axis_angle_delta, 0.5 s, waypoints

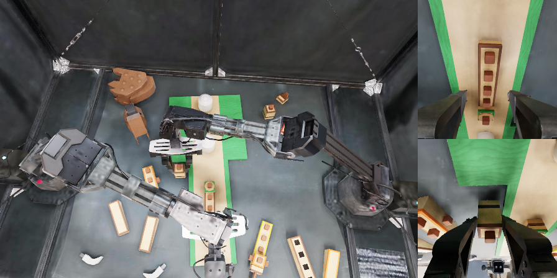R 30 86 40, -29 -6 -96, 12 -99 2, 31. L -119 -23 76, 27 5 -96, -14 99 1, 47. Camera -260 -17 867, 44 2 -90, 8 -100 1

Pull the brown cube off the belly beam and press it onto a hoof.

right position: -0.3 0.1 -0.1; rotation: 0.84 -0.22 0.50 1.4; gripper: 0.0
left position: 0.0 0.0 0.0; rotation: 0.71 -0.28 0.65 0.1
